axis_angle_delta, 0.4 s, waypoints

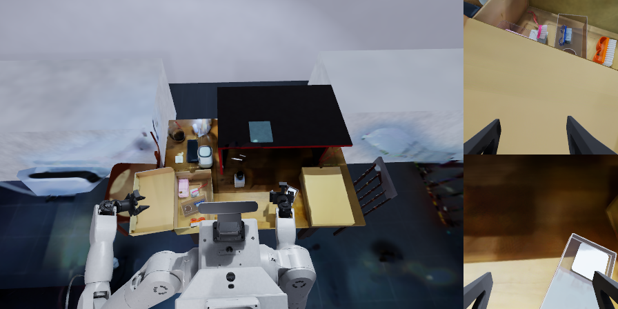R 471 -323 108, 77 -12 -63, -9 -99 7, 89. L 401 437 201, 36 -67 -65, -88 -47 -1, 57. Camera -112 10 1491, 53 -3 -85, -5 -100 1

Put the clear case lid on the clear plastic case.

right position: 1.9 -7.0 -6.0; rotation: -0.13 0.27 -0.95 28.1; gripper: 9.0
left rotation: 0.79 0.56 0.25 0.1; gripper: 5.8
